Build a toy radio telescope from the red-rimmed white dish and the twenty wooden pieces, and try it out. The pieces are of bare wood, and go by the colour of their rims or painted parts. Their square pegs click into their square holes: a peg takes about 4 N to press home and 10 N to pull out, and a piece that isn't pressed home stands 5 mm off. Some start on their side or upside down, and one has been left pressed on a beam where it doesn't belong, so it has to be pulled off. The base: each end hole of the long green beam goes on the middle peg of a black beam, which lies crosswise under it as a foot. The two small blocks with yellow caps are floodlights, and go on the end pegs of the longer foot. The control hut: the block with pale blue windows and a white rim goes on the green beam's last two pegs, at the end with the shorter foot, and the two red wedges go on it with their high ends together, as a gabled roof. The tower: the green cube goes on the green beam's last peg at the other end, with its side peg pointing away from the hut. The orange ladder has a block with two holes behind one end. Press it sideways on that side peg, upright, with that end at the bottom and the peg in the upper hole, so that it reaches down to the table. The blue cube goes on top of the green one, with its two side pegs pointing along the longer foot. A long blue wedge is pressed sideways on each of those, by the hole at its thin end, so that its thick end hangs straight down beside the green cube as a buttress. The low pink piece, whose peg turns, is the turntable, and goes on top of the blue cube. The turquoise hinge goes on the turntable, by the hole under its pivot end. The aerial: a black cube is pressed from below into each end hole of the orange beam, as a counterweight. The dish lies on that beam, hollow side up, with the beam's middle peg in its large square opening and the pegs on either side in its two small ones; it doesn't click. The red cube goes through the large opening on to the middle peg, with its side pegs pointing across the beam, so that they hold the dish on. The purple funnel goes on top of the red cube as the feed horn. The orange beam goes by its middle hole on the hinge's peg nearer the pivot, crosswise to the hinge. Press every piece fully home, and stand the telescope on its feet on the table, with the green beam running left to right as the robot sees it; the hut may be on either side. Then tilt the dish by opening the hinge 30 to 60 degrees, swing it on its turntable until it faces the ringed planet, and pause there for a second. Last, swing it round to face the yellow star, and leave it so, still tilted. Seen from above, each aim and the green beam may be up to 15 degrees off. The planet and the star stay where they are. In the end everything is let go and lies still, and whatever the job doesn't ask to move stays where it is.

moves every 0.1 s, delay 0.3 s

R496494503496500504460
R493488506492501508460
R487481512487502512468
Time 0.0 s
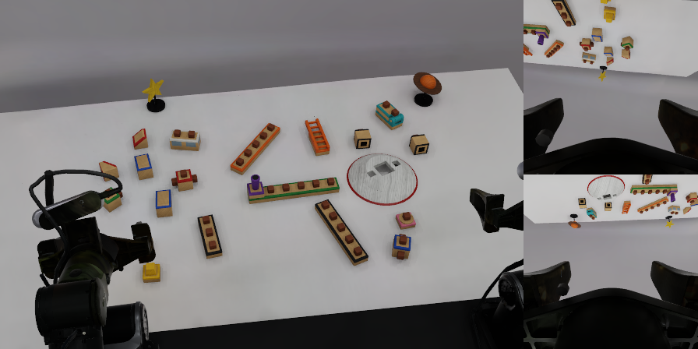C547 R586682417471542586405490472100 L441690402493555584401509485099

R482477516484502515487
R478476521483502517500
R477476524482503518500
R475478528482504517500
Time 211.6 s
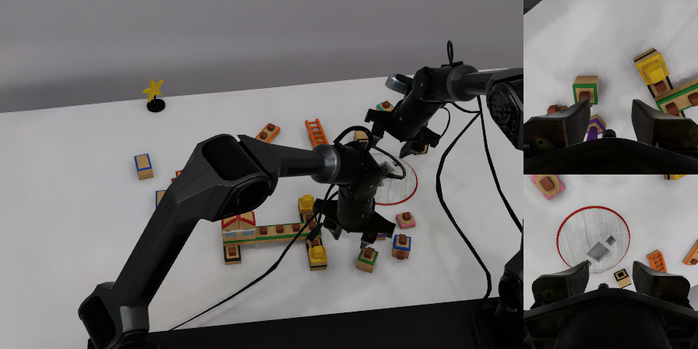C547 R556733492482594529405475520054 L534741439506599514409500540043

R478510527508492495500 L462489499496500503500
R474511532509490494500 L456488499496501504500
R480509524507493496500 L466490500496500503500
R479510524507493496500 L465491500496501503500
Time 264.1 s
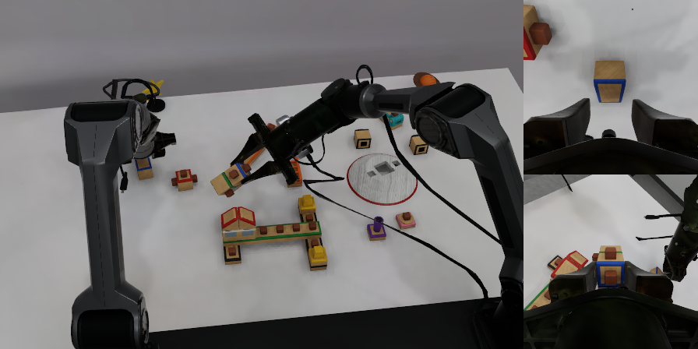C547 R485722462420555477448455573031 L433750500487587548404500473043

R495493492498496503490
R495493492499497502490
R496493492499497502490
R496493493499497502490
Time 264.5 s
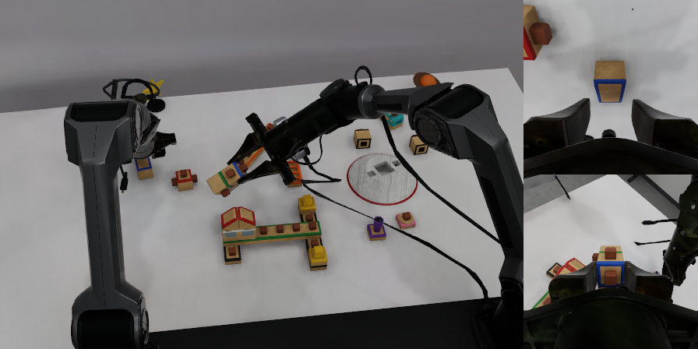C547 R484721461419553476449456574031 L433750500487587548404500473043

R497493494499497502490
R497494496
R498496498
hold
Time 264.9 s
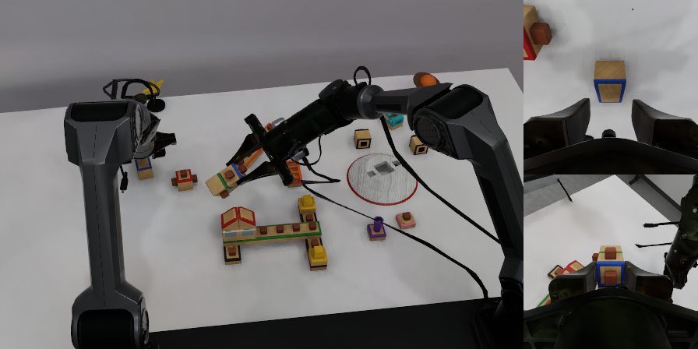C547 R483720460419552474448456573031 L433750500487587548404500473043

hold
hold
hold
L499507502500500500511
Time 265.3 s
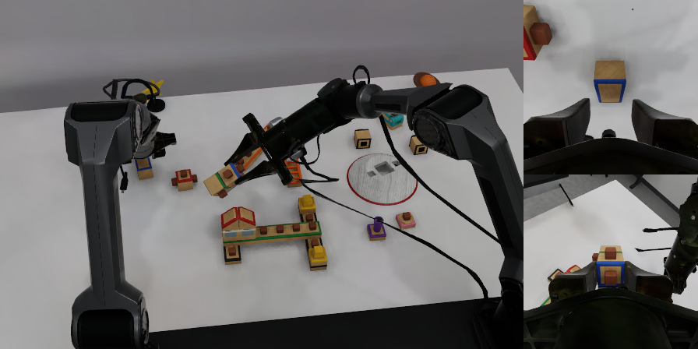C547 R483719460419552473448456573031 L433750500487587548404500473043

L499513503500500500511
L499515505500500500506
L499509506
L500505508
L500503509503501499500
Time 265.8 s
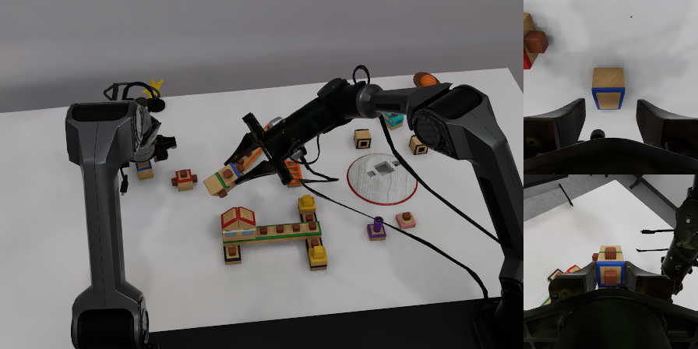C547 R483719460419552473448456573031 L433754499486588546404499472053

L500504510503501499500
L500504509503500499500
L499504509503500499500
L499504508503500499500
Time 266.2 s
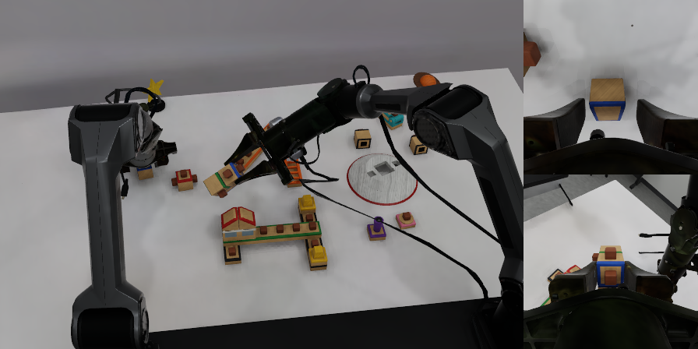C547 R483719460419552473448456573031 L433757500486588546404499473053

L499501508503500499500
L499499507
L499497507
L499496506
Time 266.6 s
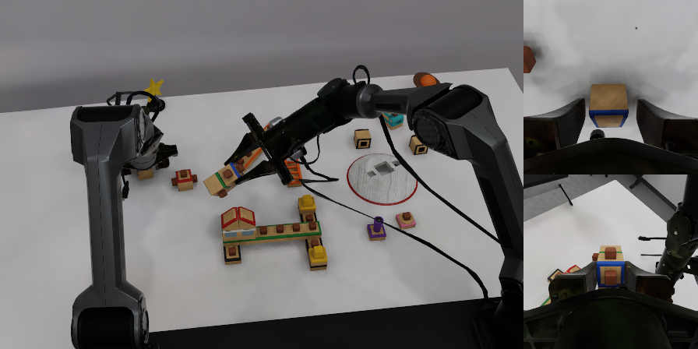C547 R483719460419552473448456573031 L433759501486588546404499472053

L499496506
L499497506
L499497505
L500498503
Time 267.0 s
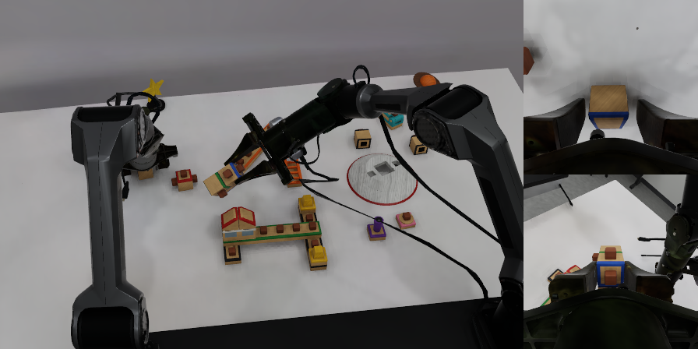C547 R483719460419552473448456573031 L432759501486588546404499472053

hold
hold
hold
L500500500500501500460
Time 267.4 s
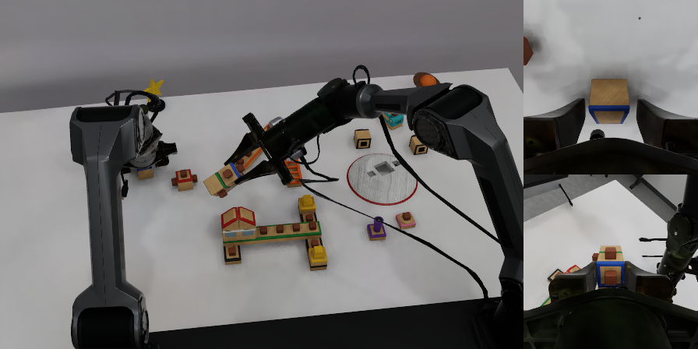C547 R483719460419552473448456573031 L432759502487587548404500472053

L500500500500501500460
L500500500500500500460
L500500500500500500470
L500500500500500500470
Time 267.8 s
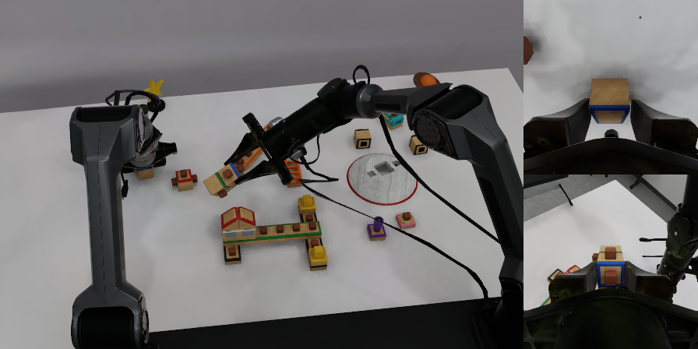C547 R483719460419552473448456573031 L432759502487587548404501473031

L500500500500500500470
L500486500
L500471500
L501458498502506502490
L502451496505511504490
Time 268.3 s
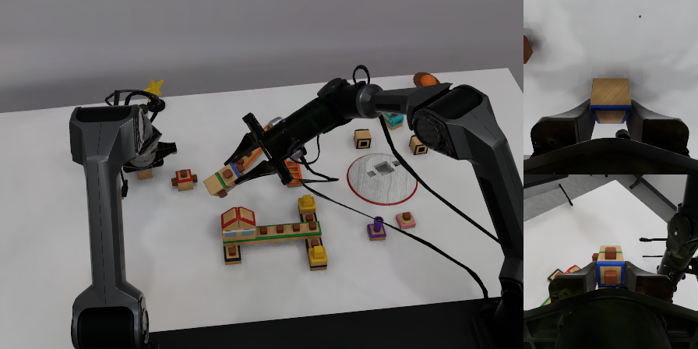C547 R483719460419552473448456573031 L432759502487587548404501473031

L505458491507517506490
L508467488508520507490
L511473486509521507490
L514474486510522507490
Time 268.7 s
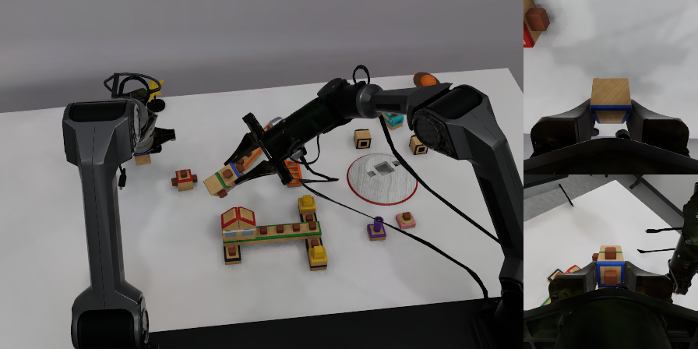C547 R483719460419552473448456573031 L433744502489584553402499482031

L516474484511522507490
L518473483511523507490
L520474480511523506490
L522474477512523506490
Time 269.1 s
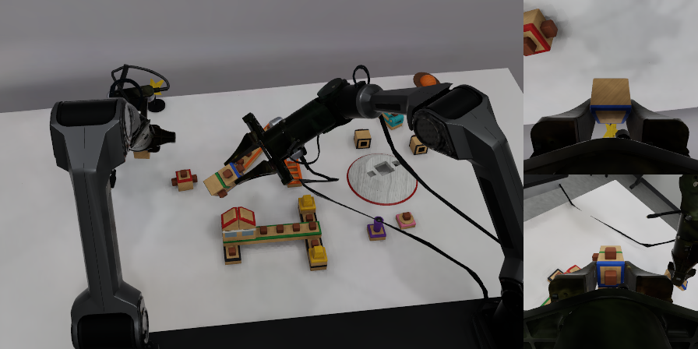C547 R483719460419552473448456573031 L437737497498578563400493505031

L524475474512523505490
L526476472512522505490
L527477470512522505490
L528478468511522505490
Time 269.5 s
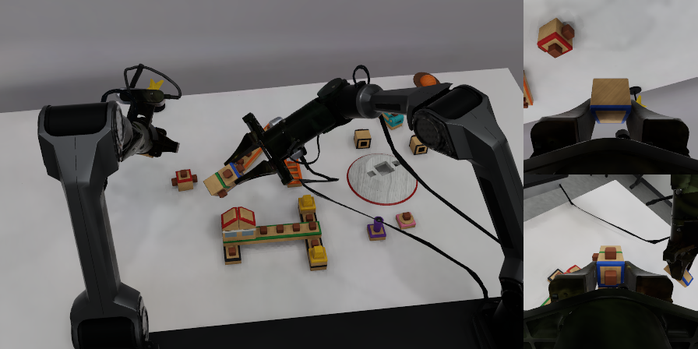C547 R483719460419552473448456573031 L443729491510570571405485528031

L521484476508516503490
L521485475508515502490
L523486471509515502490
L520487473508514502490
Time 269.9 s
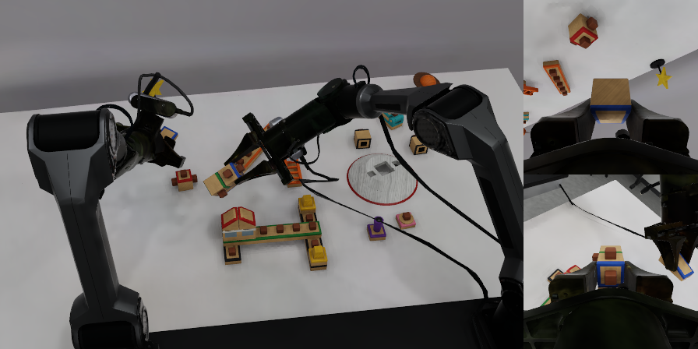C547 R483719460419552473448456573031 L451722482524562575415476547031

L522487471508514502490
L523486469508515501490
L522487469508514501490
L523488467509515500490
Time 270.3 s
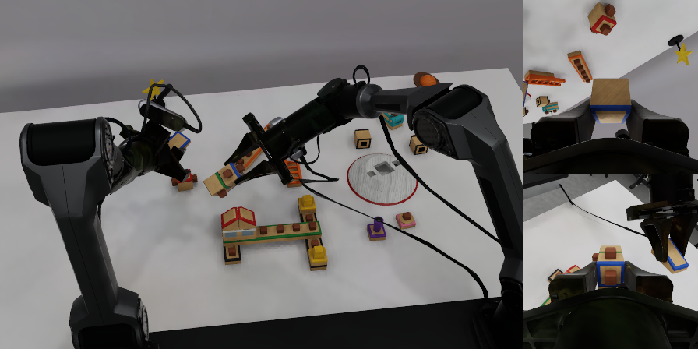C547 R483719460419552473448456573031 L457718474534557575423471557031

L524488464509515500490
L524488464509514500490
L524488464508514500490
L522489467508513499490
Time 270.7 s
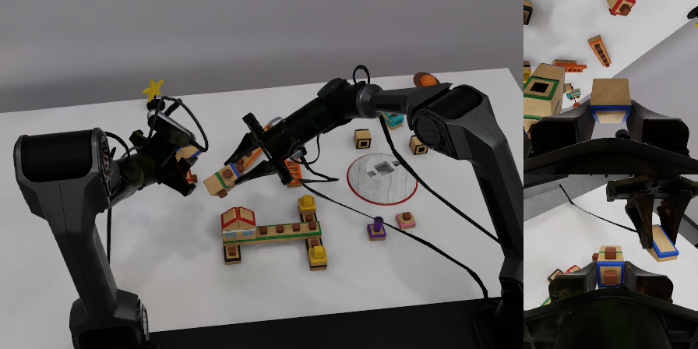C547 R483719460419552473448456573031 L464714464545550574433464565031

L520491470507511499490
L516493474506509499490
L513495479504507499490
L511500488503505499490
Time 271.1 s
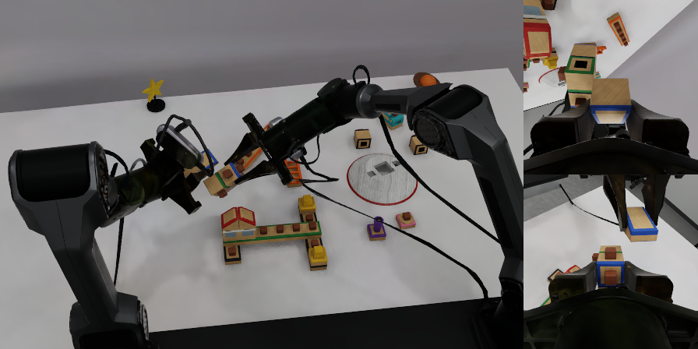C547 R483719460419552473448456573031 L471711454556544571443459571031

L509505495502504499490
L507507499
L508509499
L508509499
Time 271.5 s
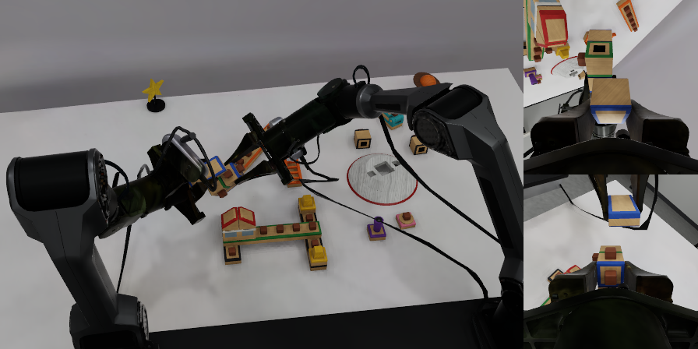C547 R483719460419552473448456573031 L474710450560540569447455572031

L507509500500501498490
L507508499
L505506498
L504503497
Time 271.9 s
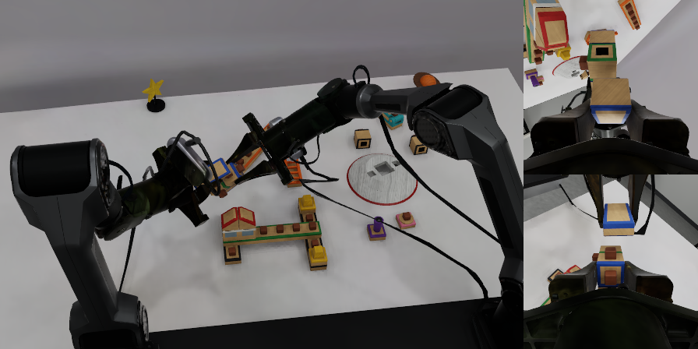C547 R483719460419552473448456573031 L475712451561540569448454572031

L503503497
L503502496
L503502496
L503502496
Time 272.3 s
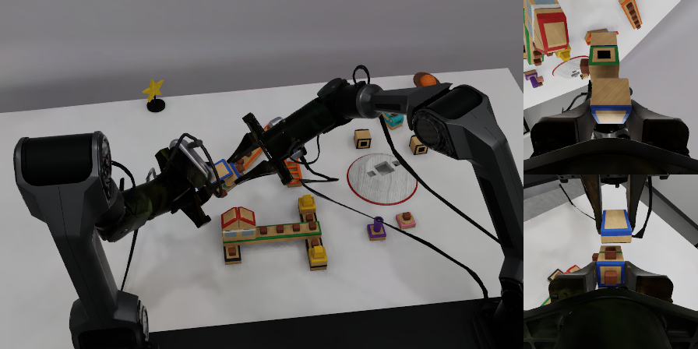C547 R483719460419552473448456573031 L476713452561539569448454572031

L502502497
L501501498
hold
hold
hold
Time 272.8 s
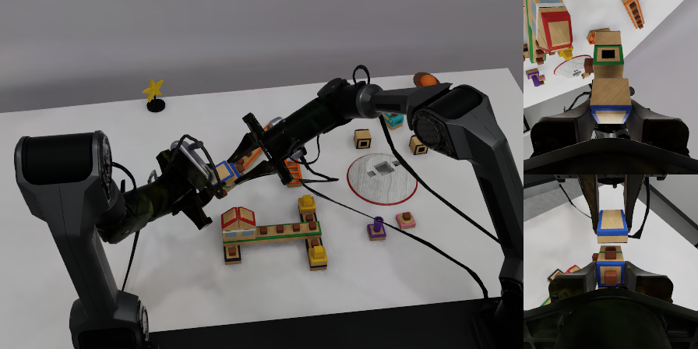C547 R483719460419552473448456573031 L477713451562539568448455573031

hold
L501502502
L502504504
L502504505
L501502505
L500500505
L500499505
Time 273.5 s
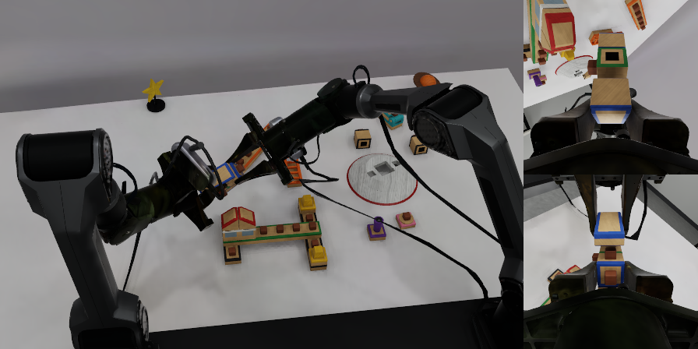C547 R483719460419552473448456573031 L477715451562540568448456573031

L500499505
L500499505
L500499506
L500499506
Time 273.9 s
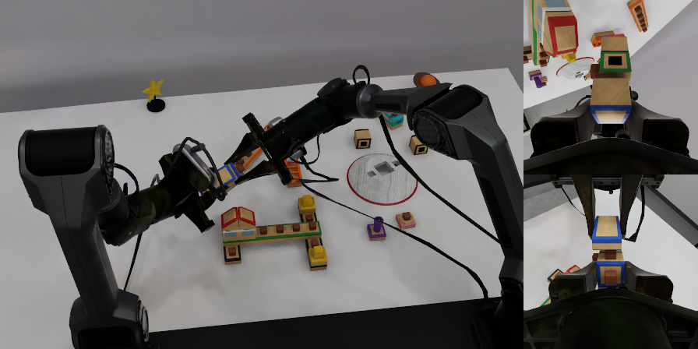C547 R483719460419552473448456573031 L478716451562540568448457573031

L500499506
L500499506
L500499505
L500499505
